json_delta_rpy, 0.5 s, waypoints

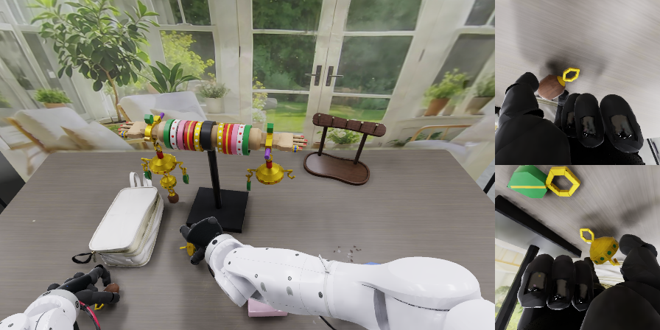R 473 131 25, 8 39 -92, -92 -32 -22, 61, tips -37 -114 209, -23 -186 206, -10 -117 108, 4 -115 106, 15 -113 97. L 340 331 16, 19 -50 -84, 68 69 -25, 46, tips -27 131 200, -11 176 192, -8 129 111, 4 125 96, 20 119 86. Camera 87 -21 690, 73 2 -68, 2 -100 -1

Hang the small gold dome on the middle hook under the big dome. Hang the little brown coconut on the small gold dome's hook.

{"right": {"position": {"x": -1.6, "y": 0.3, "z": -1.1}, "rotation": {"roll": 0.3, "pitch": 0.2, "yaw": 0.1}, "grip": 0.37, "thumb": {"thumb_x": 10.1, "thumb_y": -8.6, "thumb_z": -0.7}, "index": {"index_x": 9.7, "index_y": 13.3, "index_z": -2.8}, "middle": {"middle_x": -0.1, "middle_y": -0.1, "middle_z": -0.2}, "little": {"little_x": -0.1, "little_y": 0.0, "little_z": -0.1}}, "left": {"position": {"x": 1.1, "y": -0.6, "z": 0.0}, "rotation": {"roll": -0.2, "pitch": -0.2, "yaw": -0.1}, "grip": 0.22, "thumb": {"thumb_x": 7.8, "thumb_y": 5.9, "thumb_z": -1.1}, "index": {"index_x": 5.3, "index_y": -9.6, "index_z": -4.2}, "middle": {"middle_x": 0.1, "middle_y": 0.0, "middle_z": 0.1}, "ring": {"ring_x": 0.1, "ring_y": -0.1, "ring_z": 0.1}, "little": {"little_x": -0.1, "little_y": 0.1, "little_z": -0.1}}}
